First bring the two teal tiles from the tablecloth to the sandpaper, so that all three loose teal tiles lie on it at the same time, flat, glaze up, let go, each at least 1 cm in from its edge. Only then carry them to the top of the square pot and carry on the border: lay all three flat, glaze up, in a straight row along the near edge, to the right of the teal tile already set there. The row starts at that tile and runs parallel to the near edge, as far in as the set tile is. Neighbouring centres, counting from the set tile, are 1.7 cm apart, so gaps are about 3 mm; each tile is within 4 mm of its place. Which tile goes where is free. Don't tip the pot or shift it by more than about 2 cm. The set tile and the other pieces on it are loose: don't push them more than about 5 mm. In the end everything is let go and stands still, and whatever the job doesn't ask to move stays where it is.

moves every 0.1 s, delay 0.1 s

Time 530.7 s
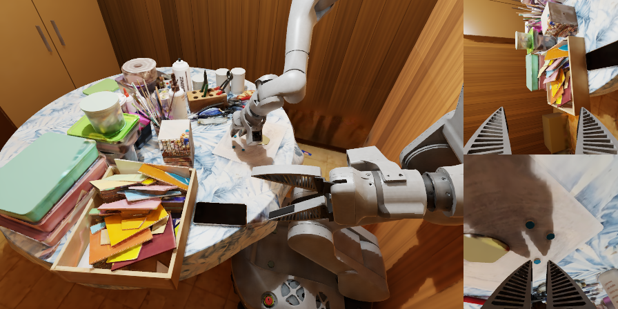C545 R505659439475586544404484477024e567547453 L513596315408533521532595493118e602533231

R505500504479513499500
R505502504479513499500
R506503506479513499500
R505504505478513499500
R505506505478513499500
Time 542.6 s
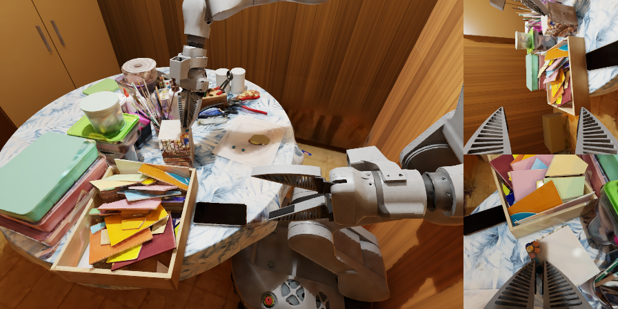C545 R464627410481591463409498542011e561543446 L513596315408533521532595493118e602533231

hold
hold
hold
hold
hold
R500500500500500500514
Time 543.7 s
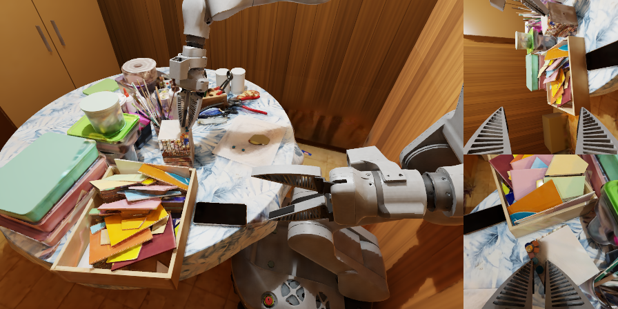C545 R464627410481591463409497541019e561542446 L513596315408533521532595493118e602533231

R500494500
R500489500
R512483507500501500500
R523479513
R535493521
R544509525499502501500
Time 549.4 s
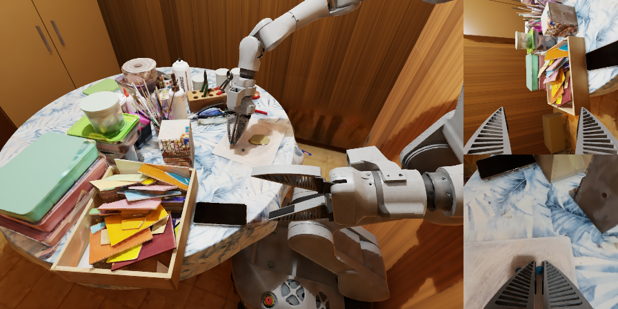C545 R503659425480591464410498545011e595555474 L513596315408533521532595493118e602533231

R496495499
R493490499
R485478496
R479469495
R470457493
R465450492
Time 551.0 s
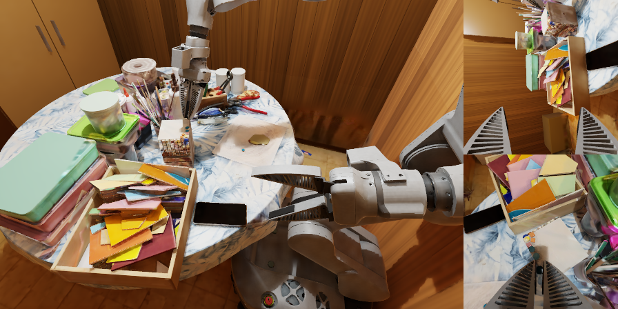C545 R465623417479591463411498545011e563542450 L513596315408533521532595493118e602533231

R501503502
R501503502
R501503503
R501503503
R500502502
hold
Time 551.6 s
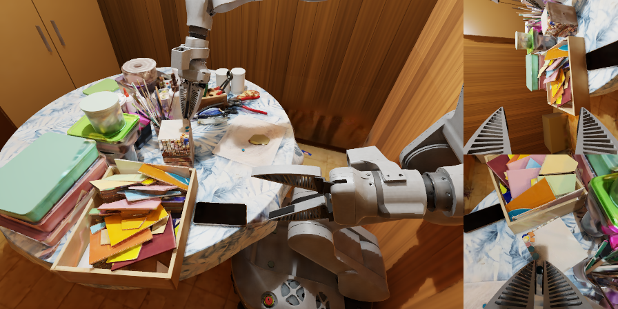C545 R464623417480591463411498545011e562543450 L513596315408533521532595493118e602533231

hold
hold
R499502498
R498504496
R498505495
R498507495
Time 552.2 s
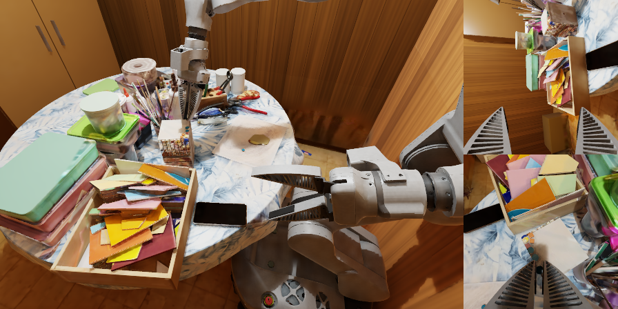C545 R464624416480591464410498545011e562543449 L513596315408533521532595493118e602533231

R499508496
R500509497
R500508498
R500507499e500498502
R501506500e500497503
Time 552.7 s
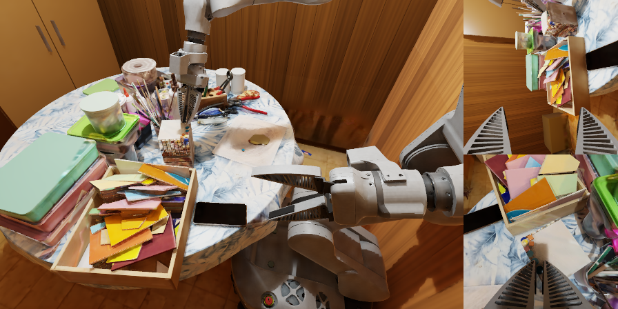C545 R464627415480591464410498544011e561543447 L513596315408533521532595493118e602533231

R496498499
R498499498
hold
hold
hold
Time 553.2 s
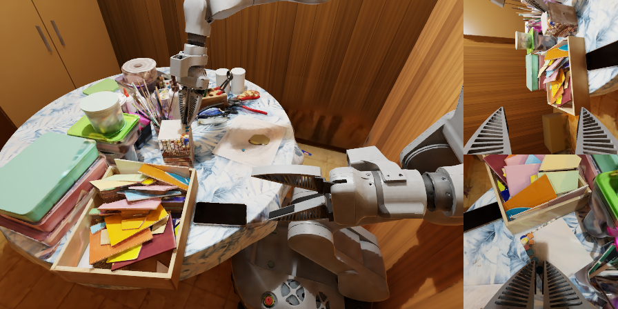C545 R463628415480591464410498544011e561543447 L513596315408533521532595493118e602533231

R500500499499500500514
R500500499500500500507
hold
hold
hold
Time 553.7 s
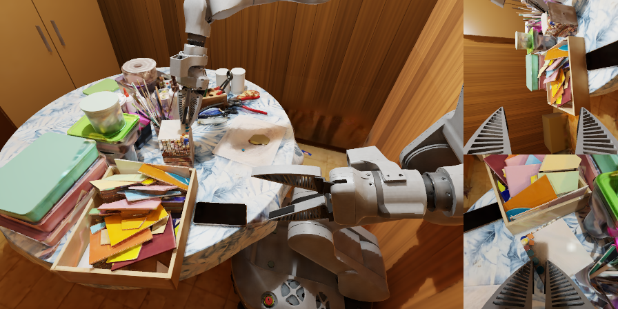C545 R463628414480591464410498544019e561543447 L513596315408533521532595493118e602533231

hold
R500494500
R500488500
R515482503
R530480505500501500500
R544497511
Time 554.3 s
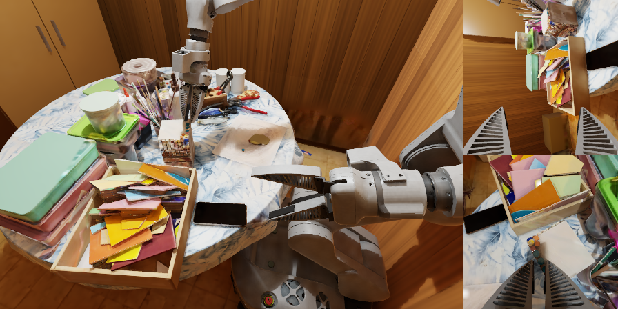C545 R468623414480591464410498544019e564541453 L513596315408533521532595493118e602533231

R553515513
R556535513499502500500
R552543511
R551548510500501499505
R548548508500501499505
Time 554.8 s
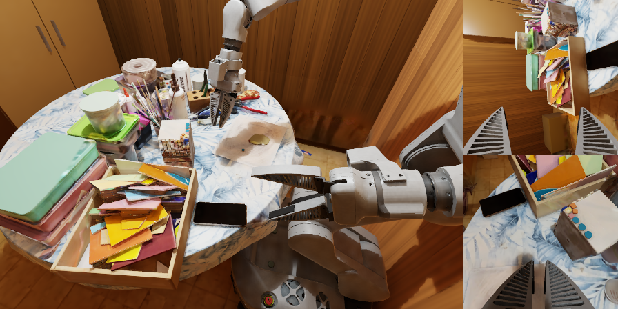C545 R491634418478591464411496546019e585546472 L513596315408533521532595493118e602533231

R546547506
R545547505
R535541504e528519504
R525535503500501499500e521518500
R515527501
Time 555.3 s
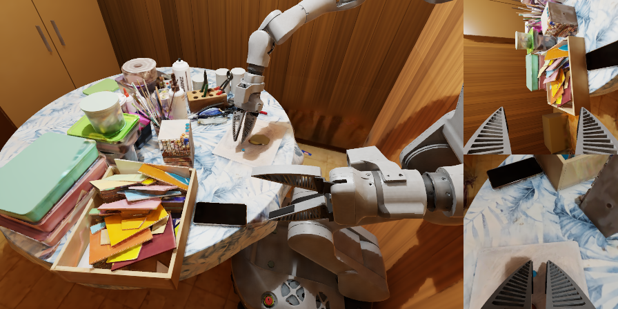C545 R510655420478591464412497547022e600553477 L513596315408533521532595493118e602533231

R506517500
R500508501
R500504501
R500502501
hold
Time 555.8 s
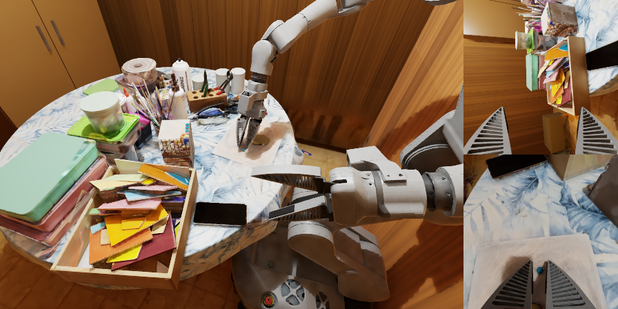C545 R513661420478591464412497547022e602556477 L513596315408533521532595493118e602533231

hold
hold
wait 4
R499503501
R499505501
R500506500
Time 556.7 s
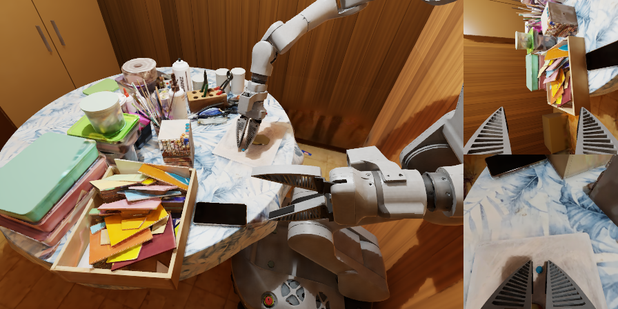C545 R512662421478591465412497547022e602557477 L513596315408533521532595493118e602533231

R501506500
R502506500
R502505500
R502504500
R502503500
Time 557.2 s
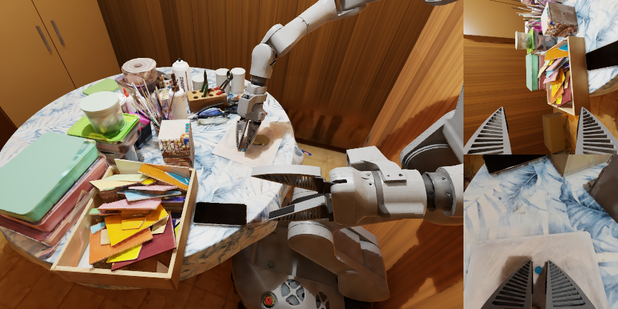C545 R512664421478591465412497547022e602558476 L513596315408533521532595493118e602533231

R502502500
R501502500
R501502500
hold
hold
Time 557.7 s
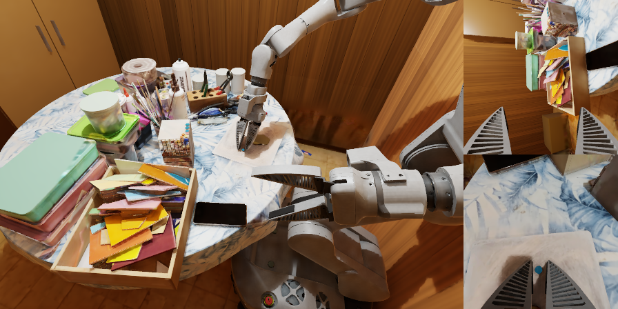C545 R512664421478591465412497547022e602558476 L513596315408533521532595493118e602533231

hold
hold
R501501500
R501501500500500500485
R500501500500501500485
R499500500500501500494
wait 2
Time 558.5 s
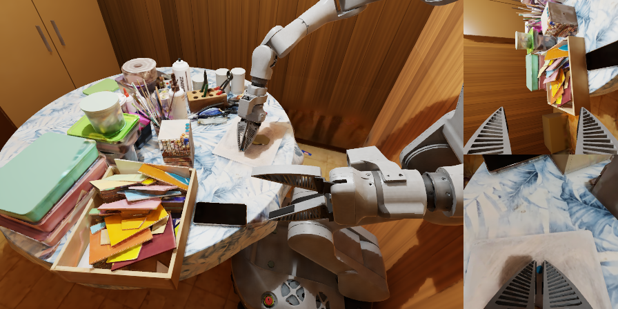C545 R512665421478591465412497547010e602558476 L513596315408533521532595493118e602533231

hold
R500494500500500500505
R500488500
R499484500
R497482500
R497487500
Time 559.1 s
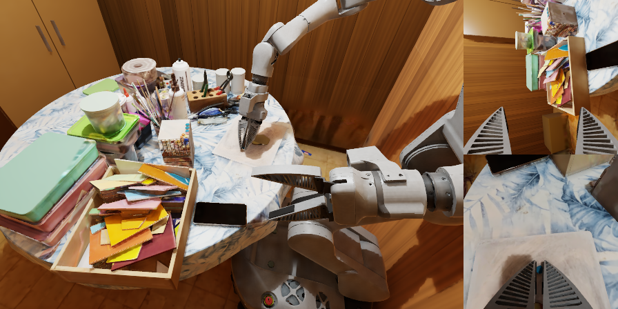C545 R513661421478591465412497547010e603557477 L513596315408533521532595493118e602533231

R497493500
R497495499
R497495499
R497495499
R497496499
R498497499
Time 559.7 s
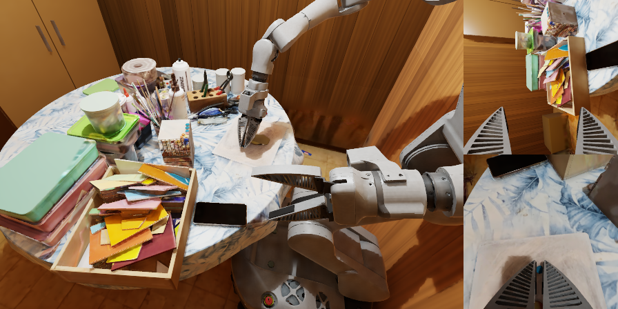C545 R513660421478591465412497547010e603556477 L513596315408533521532595493118e602533231

R499498500
hold
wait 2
R496496499
R493492499
R484483498
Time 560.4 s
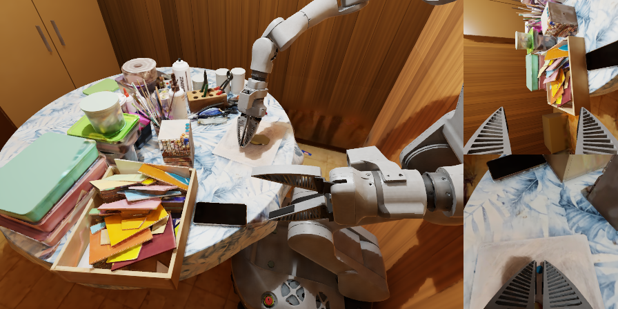C545 R512658420478591465412497547010e601555477 L513596315408533521532595493118e602533231

R477475498
R467465496
R462459495
R458455495
R457454495
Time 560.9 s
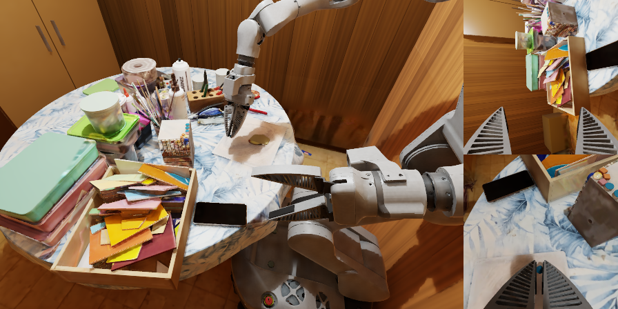C545 R499643418479591464412498547010e591551474 L513596315408533521532595493118e602533231

R453456497e463489479
R451458499e462488475
R455473500
R453480503
R461492506
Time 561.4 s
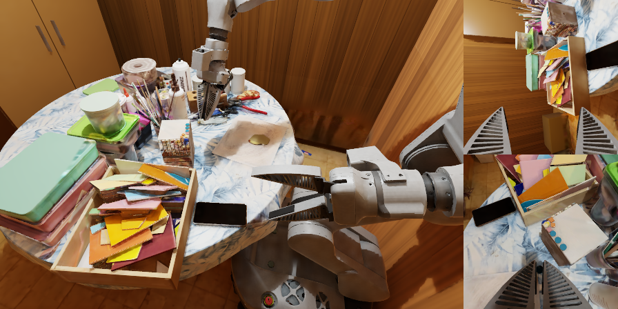C545 R476624418478591464412498548010e573545463 L513596315408533521532595493118e602533231

R467499506
R480504505
R488504503
R495504503
R498503502
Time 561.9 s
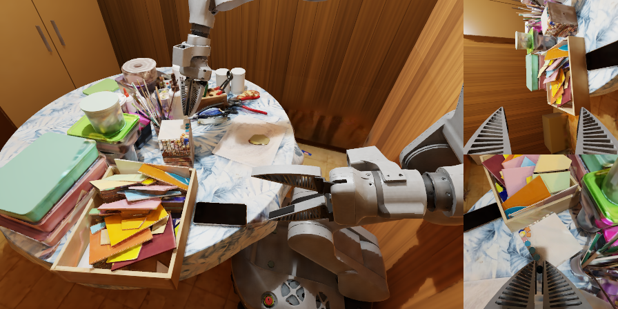C545 R464623420478591464412498548010e564543452 L513596315408533521532595493118e602533231

R500503503
R501503503
R501503503
R501503503
R500502503
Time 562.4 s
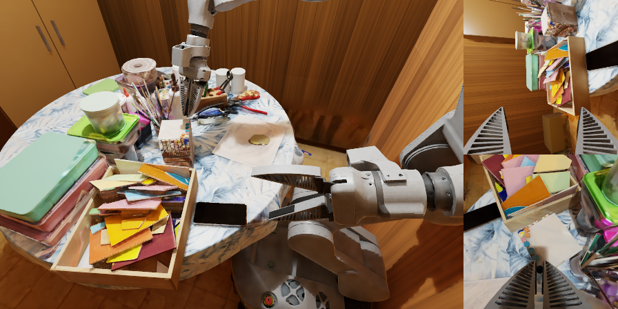C545 R464623420478591464412497548010e563543451 L513596315408533521532595493118e602533231

R500501502
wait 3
R500502498
R499504496
R498506495
R498508496
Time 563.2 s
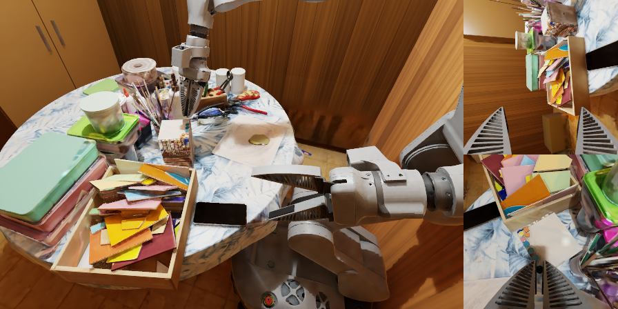C545 R464624420478591465412497547010e563543451 L513596315408533521532595493118e602533231

R499508497
R499508498
R500508499
R501508499
R501507500e499497501
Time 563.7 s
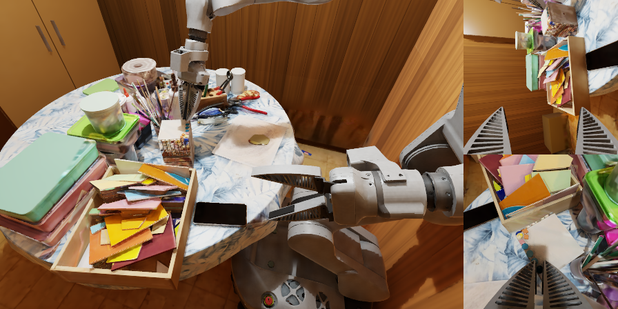C545 R463626419478591465412497547010e562544449 L513596315408533521532595493118e602533231

R501505500e499496501
R496497500
R498499499
hold
hold
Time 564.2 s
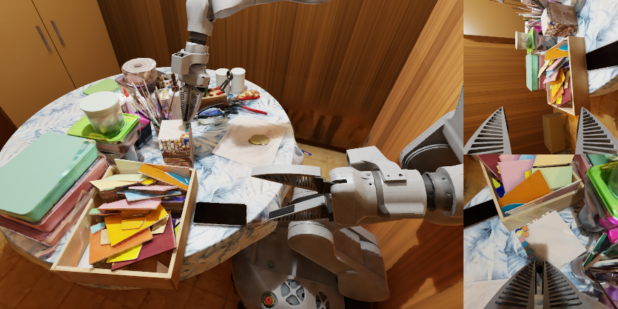C545 R463628419478591465412497547011e562543449 L513596315408533521532595493118e602533231

hold
R499499498
R499498499
R499498499
hold
hold
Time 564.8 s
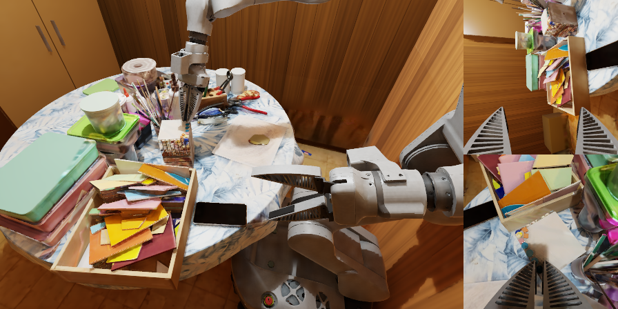C545 R463627419478591465412497547011e562543449 L513596315408533521532595493118e602533231

hold
hold
hold
R500500499499500500514
R500500499499500500508
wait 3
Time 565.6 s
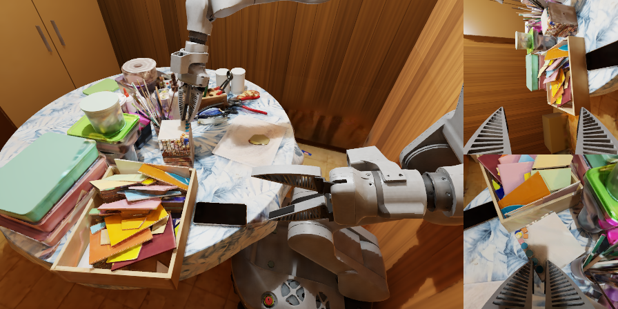C545 R463627418478591464412497547019e562543449 L513596315408533521532595493118e602533231

hold
R501496500
R501491500
R505479502500501500517
R508470503501501500517
R519467508501501500527
R529467509500500501520
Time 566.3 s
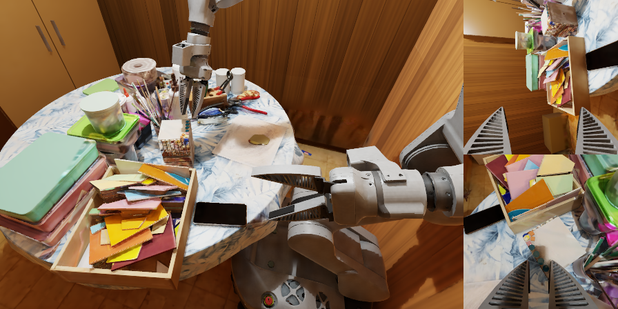C545 R468618417479591464412499547044e565539456 L513596315408533521532595493118e602533231

R528474511501501501528
R524481511501501500520
R516487508501501500510
R509491506
R503494504e505492507
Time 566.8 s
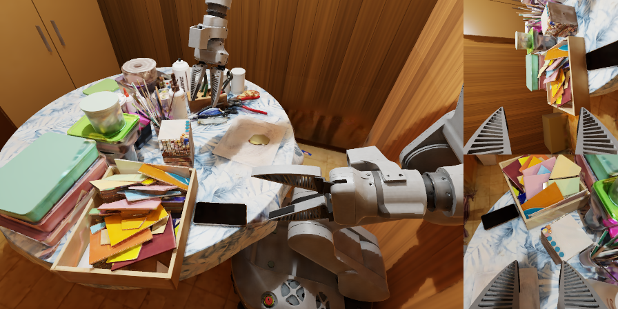C545 R479610420479591464412498547070e573535467 L513596315408533521532595493118e602533231

R499496503e503493504
R497497504
R499499503
R500501503
R500501502
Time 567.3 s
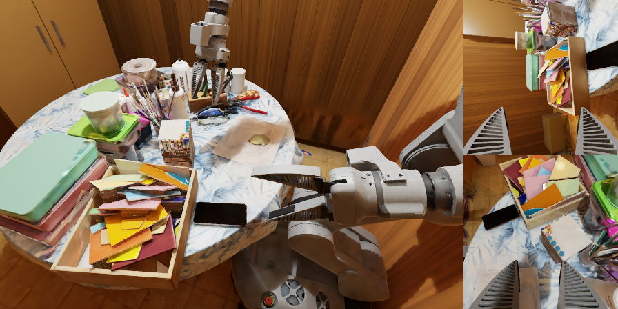C545 R479608420479591464412498548070e574534468 L513596315408533521532595493118e602533231

hold
hold
hold
hold
hold
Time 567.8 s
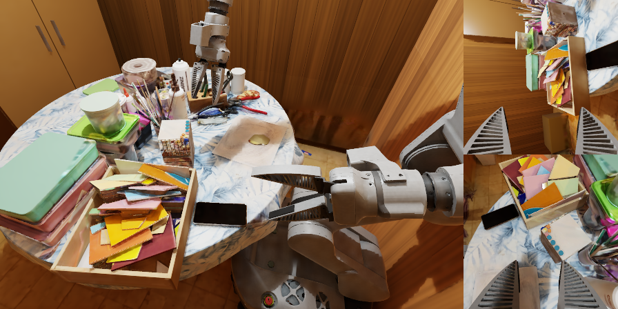C545 R479609421478591465412498548070e574534468 L513596315408533521532595493118e602533231

hold
hold
hold
hold
hold
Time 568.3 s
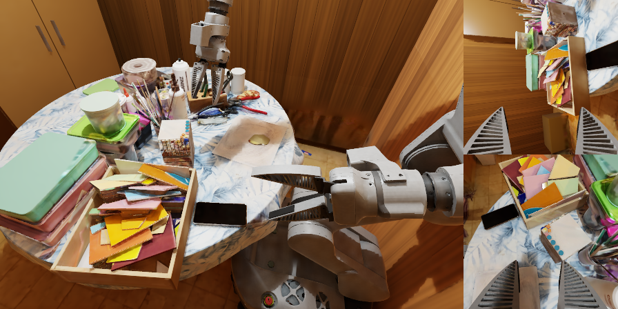C545 R479609421478591465412498548070e574534468 L513596315408533521532595493118e602533231

hold
hold
hold
hold
hold
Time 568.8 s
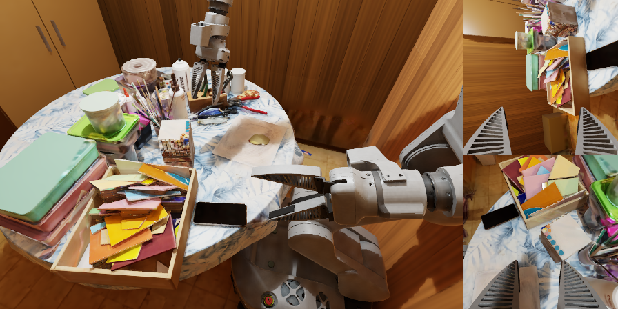C545 R479609421478591465412498548070e574534468 L513596315408533521532595493118e602533231

done
